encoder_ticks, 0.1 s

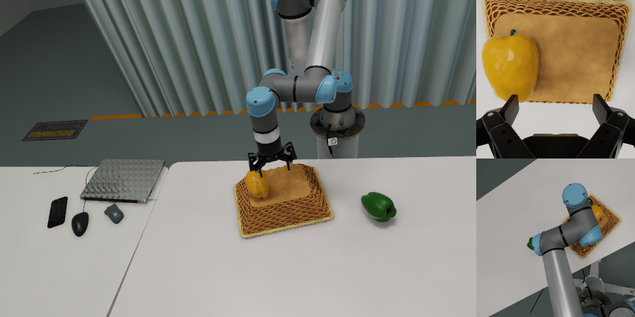R joints 112 -95 -105 -71 90 152, 514 62 191, -1 0 -100, -76 65 1, 88. Camera 1063 597 1039, -44 -56 -70, -63 75 -20
3318,972,851,1245,3075,3781,88

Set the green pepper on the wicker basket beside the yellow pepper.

3418,1007,816,1250,3077,3848,89
